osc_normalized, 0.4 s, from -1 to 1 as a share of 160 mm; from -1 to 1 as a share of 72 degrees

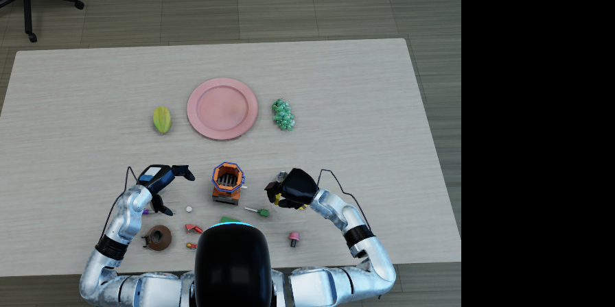R 231 -123 147, -35 51 -79, 47 82 32, 12, tips -51 74 117, -47 91 125, -62 41 42. L 245 131 195, -27 -50 -82, 85 -53 5, 89, tips 13 32 133, 15 135 130, 45 43 58. Camera -10 0 1082, 38 0 -92, -4 -100 -1

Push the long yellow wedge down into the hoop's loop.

[0.180, 0.210, 0.185, 0.248, 0.222, -0.296, 1.00, 0.000, 0.000, 0.000, 0.000, 0.000, 0.000, 0.000, 0.000, 0.000, -0.222, 0.465, 0.010, -0.237, 0.163, 0.190, -1.00, 0.000, 0.000, 0.000, 0.000, 0.000, 0.000, 0.000, 0.000, 0.000]
